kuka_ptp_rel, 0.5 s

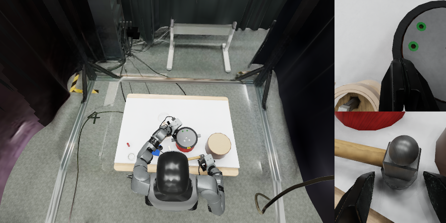R joints 18 -19 -3 6 4 4 32, 214 -196 36, 72 37 -59, 45 -89 -1, 55. L joints -54 12 -35 27 -13 52 -29, 372 -32 131, 38 -56 -74, -82 -57 0, 0. Camera -124 22 1224, 50 1 -87, 2 -100 0

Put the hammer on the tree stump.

R: PTP_REL {A1 -1.19, A2 0.06, A3 -0.07, A4 2.01, A5 0.28, A6 -0.92, A7 0.49}
R: GRIP(14.7)
L: PTP_REL {A1 1.31, A2 -0.29, A3 -0.41, A4 1.48, A5 0.48, A6 -2.45, A7 0.33}
